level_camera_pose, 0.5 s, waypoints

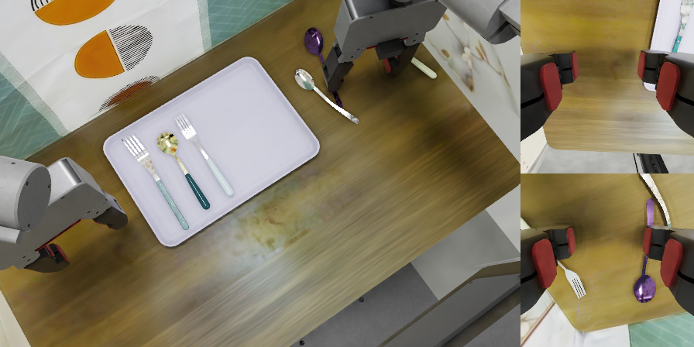R 220 1009 476, -1 100 1, -96 0 -26, 106. L -310 924 116, 0 100 0, 83 0 56, 106. Camera 1032, 0 97 25, 100 0 0
R555752369499600501404500474106 L423731279500600500583500556106

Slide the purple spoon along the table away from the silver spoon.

R558747369500600500403500474106
